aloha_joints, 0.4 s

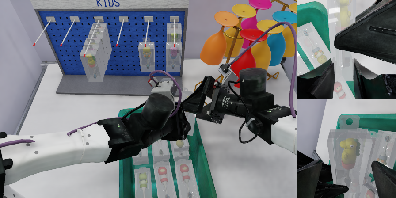R joints 16 75 45 3 -36 40, 307 -92 198, 53 77 -36, 28 -56 -78, 81. L joints -57 89 60 2 -16 -38, 265 -70 181, 69 -57 -46, -38 -81 44, 29. Camera -122 -4 751, 65 5 -76, 2 -100 -4
[-0.992, 1.554, 1.044, 0.026, -0.277, -0.667, 0.32, 0.271, 1.304, 0.779, 0.051, -0.637, 0.704, 0.90]

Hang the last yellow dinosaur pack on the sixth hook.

[-0.992, 1.554, 1.044, 0.026, -0.277, -0.667, 0.18, 0.271, 1.311, 0.781, 0.070, -0.618, 0.710, 0.91]
